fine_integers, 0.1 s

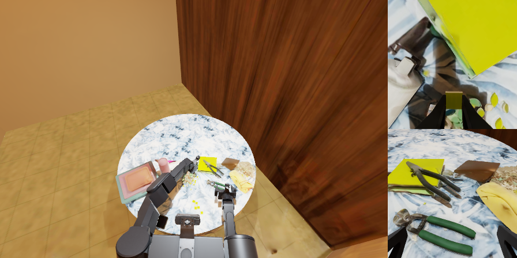R 443 -225 94, 93 0 -37, 0 -100 -1, 99. L 605 5 36, 23 -20 -95, -65 -76 1, 17. Camera -86 -35 1229, 70 3 -72, 3 -100 -1
44347,-22489,9409,-25875,131,-17646,9927,60538,461,3589,28150,-10290,4371,1745

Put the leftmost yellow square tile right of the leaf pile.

44348,-22489,9410,-25874,131,-17646,9927,60726,405,2932,28231,-10220,4354,1156
